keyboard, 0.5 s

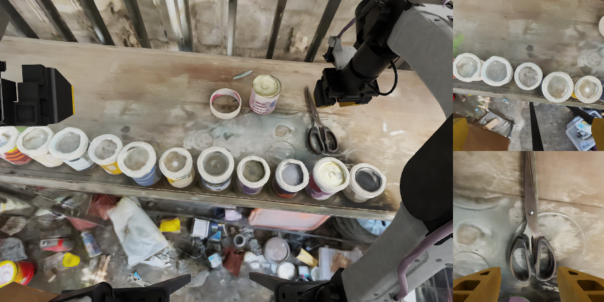R 254 474 338, -2 99 12, 100 1 7, 41. L -255 272 187, 1 89 45, 100 -2 3, 94. Camera 584, 2 91 41, 100 -2 0

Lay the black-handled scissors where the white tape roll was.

R> a1 f1 s1
